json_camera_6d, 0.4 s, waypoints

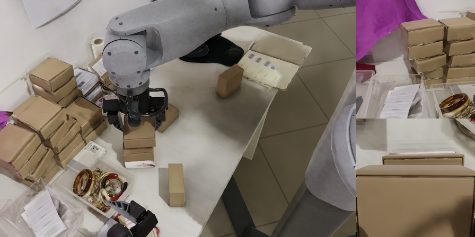R -92 24 816, 0 63 78, -100 5 -4, 72. L -149 182 590, -73 -29 61, 64 -60 48, 83. Camera 762, 0 -62 -78
{"right": {"position": [-0.092, 0.024, 0.816], "rotation": [0.064, 0.777, -0.627, -0.998, 0.050, -0.041], "gripper": 0.072}, "left": {"position": [-0.149, 0.182, 0.590], "rotation": [-0.228, -0.744, -0.628, 0.640, -0.601, 0.479], "gripper": 0.083}}

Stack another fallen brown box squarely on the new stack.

{"right": {"position": [-0.098, 0.028, 0.814], "rotation": [0.092, 0.775, -0.625, -0.996, 0.065, -0.065], "gripper": 0.062}, "left": {"position": [-0.149, 0.182, 0.590], "rotation": [-0.228, -0.744, -0.628, 0.639, -0.601, 0.480], "gripper": 0.083}}
